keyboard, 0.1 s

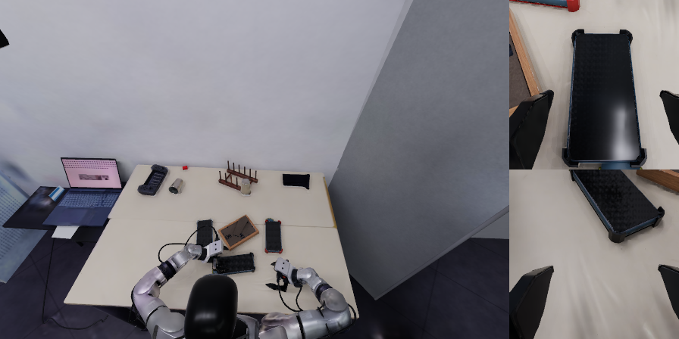R 88 956 335, -78 58 24, 31 2 95, 82. L -101 956 400, 79 61 10, 14 -1 -99, 82. Camera 1036, 2 71 70, 100 -2 0

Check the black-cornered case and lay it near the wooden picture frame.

L> f1
